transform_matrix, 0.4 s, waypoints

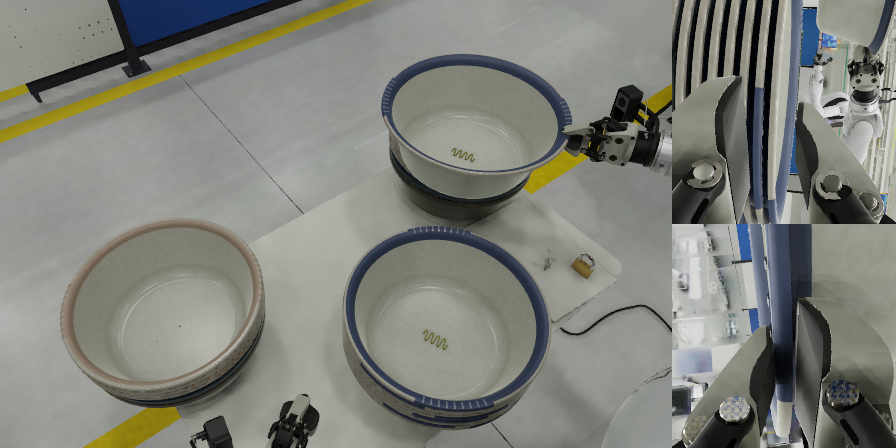R 521 -341 374, 85 51 -12, -11 -6 -99, 9. L 414 309 231, 59 -80 -13, 7 -11 99, 20. Camera 145 430 1043, 51 -35 -78, -56 -83 0
right matrix: 0.511 -0.110 0.853 0.521 -0.860 -0.059 0.508 -0.341 -0.005 -0.992 -0.125 0.374; gripper: 0.009
left matrix: 0.806 0.071 0.588 0.414 0.592 -0.110 -0.798 0.309 0.009 0.991 -0.131 0.231; gripper: 0.020

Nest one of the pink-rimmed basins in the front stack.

right matrix: 0.840 -0.069 0.539 0.447 -0.543 -0.102 0.834 -0.263 -0.002 -0.992 -0.123 0.377; gripper: 0.000
left matrix: 0.446 0.126 0.886 0.474 0.895 -0.059 -0.442 0.396 -0.003 0.990 -0.139 0.214
